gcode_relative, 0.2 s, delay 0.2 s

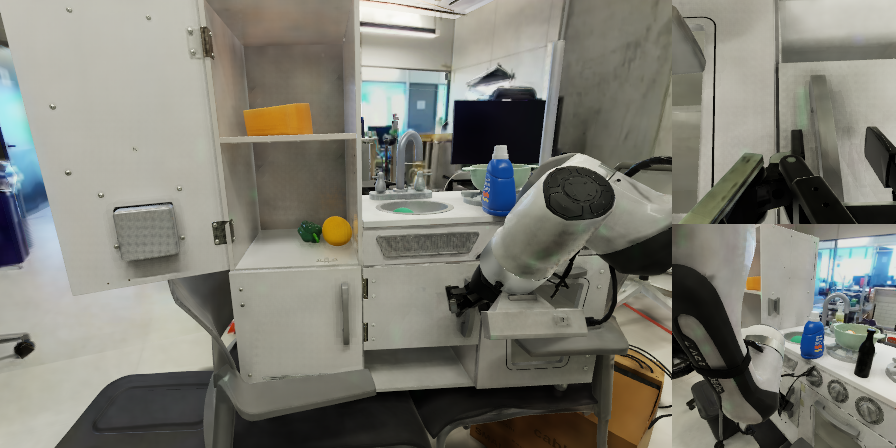R 699 -14 87, 62 -17 -77, 27 96 0, 44. Camera 235 394 411, 93 -29 -25, -30 -95 -3

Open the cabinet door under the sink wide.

G91 G1 X0.4 Y0.5 Z0.0 A0.2 B0.0 C0.2 S4.2
